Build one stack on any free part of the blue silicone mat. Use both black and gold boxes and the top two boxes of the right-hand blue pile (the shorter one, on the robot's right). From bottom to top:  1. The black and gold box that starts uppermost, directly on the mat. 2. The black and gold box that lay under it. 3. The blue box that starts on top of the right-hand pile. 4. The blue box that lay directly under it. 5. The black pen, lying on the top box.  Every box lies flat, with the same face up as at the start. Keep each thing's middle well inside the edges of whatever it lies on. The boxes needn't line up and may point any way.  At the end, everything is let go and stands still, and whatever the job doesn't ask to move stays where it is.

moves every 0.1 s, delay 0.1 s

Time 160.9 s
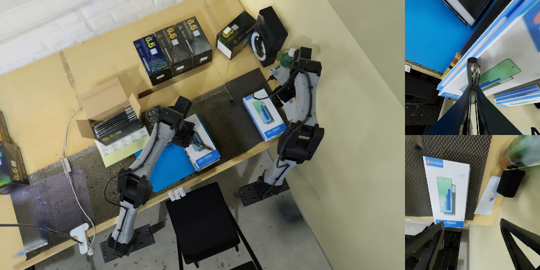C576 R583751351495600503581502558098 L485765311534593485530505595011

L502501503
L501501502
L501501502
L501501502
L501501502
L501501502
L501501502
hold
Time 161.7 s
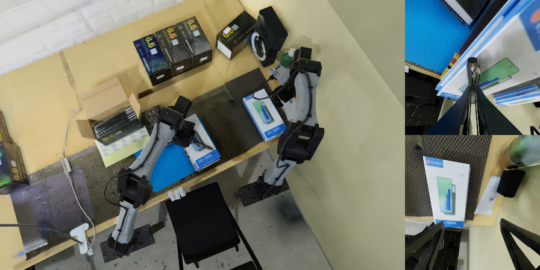C576 R583751351495600503581502558098 L486765312534593485530504595011

hold
hold
hold
hold
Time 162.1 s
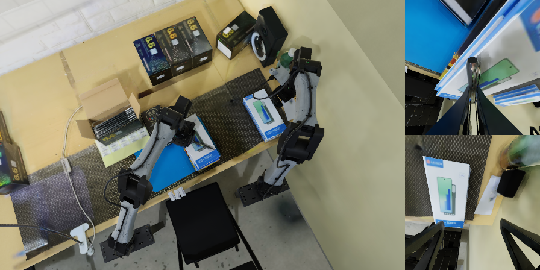C576 R583751351495600503581502558098 L486765312535593485530504595011

hold
hold
hold
L500499500500500500539
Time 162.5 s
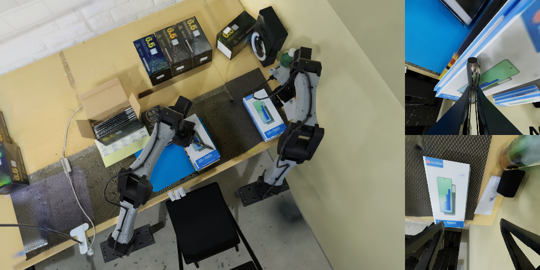C576 R583751351495600503581502558098 L486766312535593485530504595011

L500499499500500500539
L499497499501500500523
L499494499
L498476500505500497500
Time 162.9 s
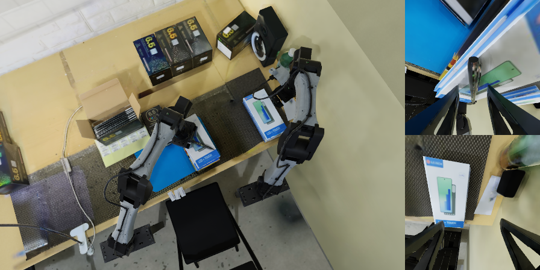C576 R583751351495600503581502558098 L486767312534593485530505595049

L497458500509500495500
L492447498512499494500
L488439497514499493500
L483446488512499493500
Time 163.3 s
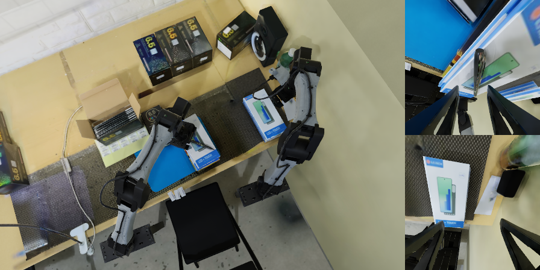C576 R583751351495600503581502558098 L485758309537592489529499596049

L479459482510499494500
L481472482507500496500
L486478484508501497500
L491480487508502497500
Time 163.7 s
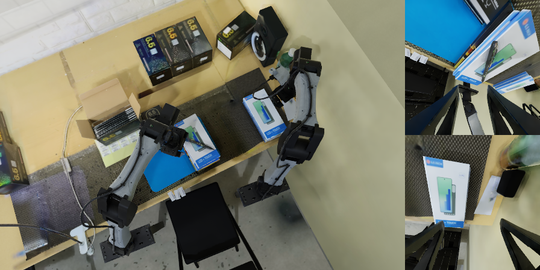C576 R583751351495600503581502558098 L479750302540591494527495596049

L491482487507502497500
L492481490508502497500
L494482492507503497500
L494484494507503497500
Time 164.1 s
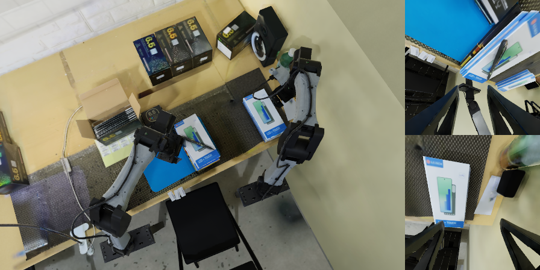C576 R583751351495600503581502558098 L476748296541591495527493596049

L495485497507502497500
L495489497505502498500
L495490498504502499500
L496492498504502499500
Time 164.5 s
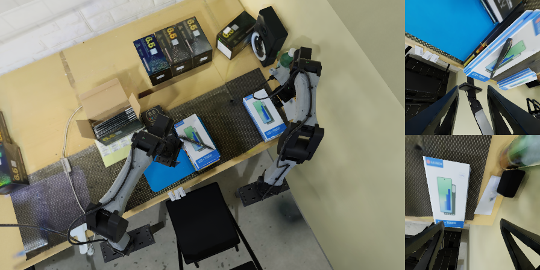C576 R583751351495600503581502558098 L475748294541591495528493596049

L496493499504502499500
L496491500504502499500
L497488501505502499500
L497487502505502498500
